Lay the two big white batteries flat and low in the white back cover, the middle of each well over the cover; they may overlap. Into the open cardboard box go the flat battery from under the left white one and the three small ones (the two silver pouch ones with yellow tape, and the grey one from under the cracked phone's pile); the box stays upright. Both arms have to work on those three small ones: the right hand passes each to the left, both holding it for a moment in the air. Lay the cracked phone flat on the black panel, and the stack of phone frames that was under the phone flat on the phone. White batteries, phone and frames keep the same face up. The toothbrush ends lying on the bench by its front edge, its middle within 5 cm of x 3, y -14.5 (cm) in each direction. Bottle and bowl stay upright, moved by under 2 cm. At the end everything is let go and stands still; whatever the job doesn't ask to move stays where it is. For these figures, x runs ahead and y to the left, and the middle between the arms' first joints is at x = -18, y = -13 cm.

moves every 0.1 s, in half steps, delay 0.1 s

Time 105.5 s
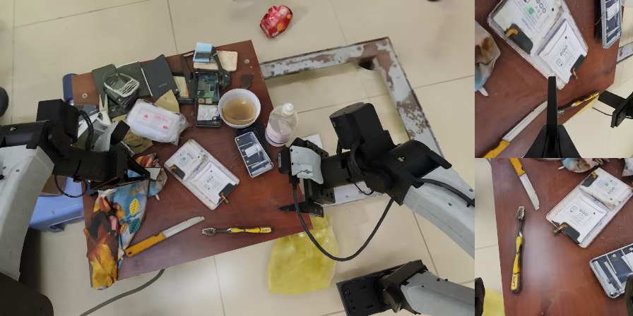C571 R526653286427568496499504600097 L455663293566575505575434510006

R501506503 L342494508501484567494
R501506503 L339496509501484569495
R501504503 L338500507497482568495
R502504501 L337504504492482568495
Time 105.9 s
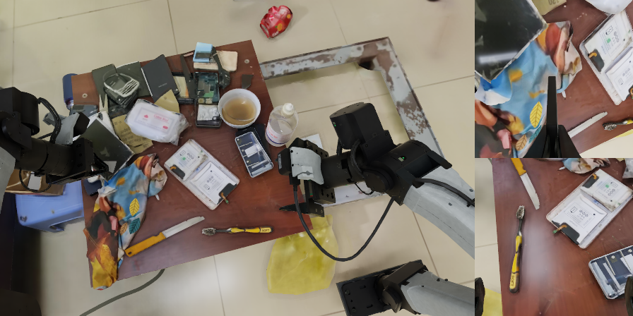C571 R526653286427568496497502600097 L430661296535593513592463517006

R502504501 L338510502491480567495
R499504502 L337516500487480566494
R499504502 L335514499487480566494
L337512498489482560494
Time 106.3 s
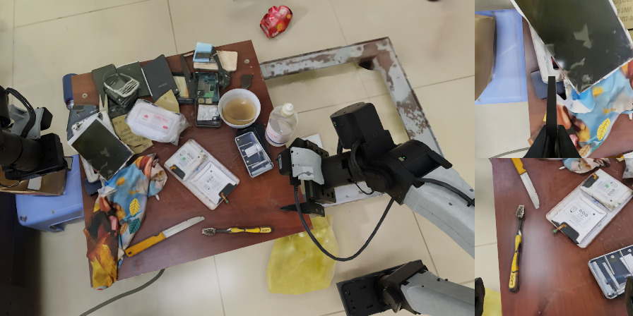C571 R526653286427568496496502600097 L410660298508599513596489525006

L344514492489484554494
L373516484489488539495
L399518479490494524495
L438512484492498516494
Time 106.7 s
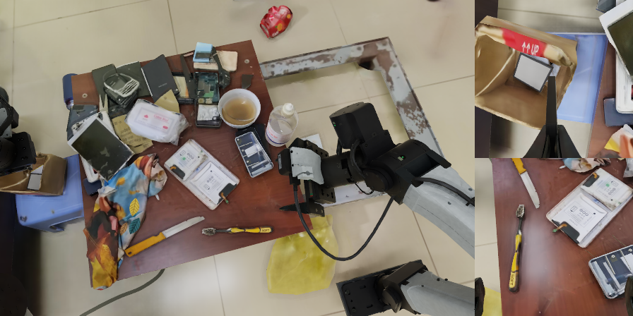C571 R526654286427568496496502600097 L387662298482598511593514534006

L462508492494500510494
L478504496496500509495
L482506497497500507494
L483506495495500507494
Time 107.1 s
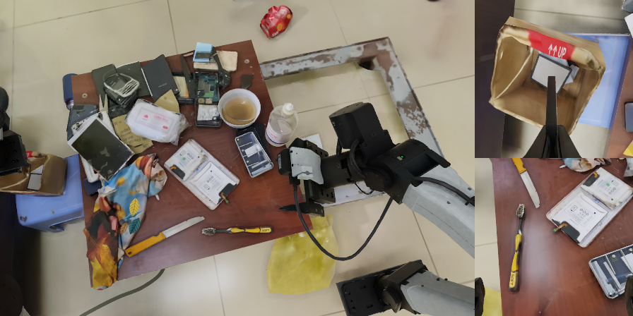C571 R526654286427568496496503600097 L383662297479597510593517534006

L486508492493500506494
L487508495496498505494
L489506496
L493502497
